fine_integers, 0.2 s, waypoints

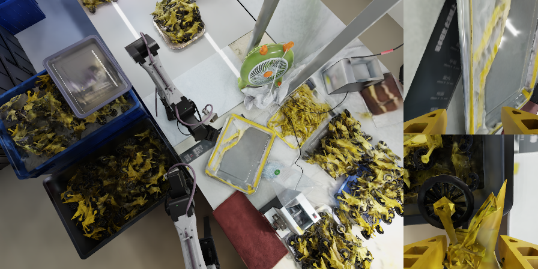R -31 -36 92, -6 17 -98, 96 28 -1, 43. L 155 151 87, 50 -38 -78, 62 -47 63, 44. Camera 71 20 955, 5 18 -98, 97 -26 0
-3148,-3576,9154,-17948,-23864,-1579,4274,15473,15121,8665,22444,11046,3910,4404

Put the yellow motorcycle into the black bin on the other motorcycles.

-5673,-2273,7879,-18337,-23925,-1448,3276,15489,15108,8664,22438,11055,3925,4380
